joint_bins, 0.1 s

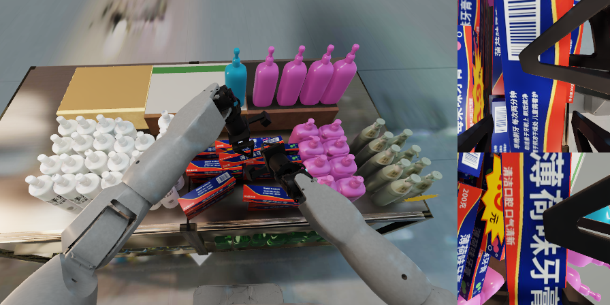R joints -3 -29 35 108 76 -17 37, 565 -77 291, 83 24 -51, 43 32 85, 30. L joints 35 20 -44 -81 -26 44 89, 568 -16 295, -18 -42 -89, -97 -5 23, 70. Torso joints -39. Base. Head 0 58. Camera 161 61 934, 52 -2 -85, -2 -100 1

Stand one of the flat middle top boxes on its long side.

128 128 126 128 124 129 128 40 130 132 129 122 128 128 129 181 128 128 128 128 128 128
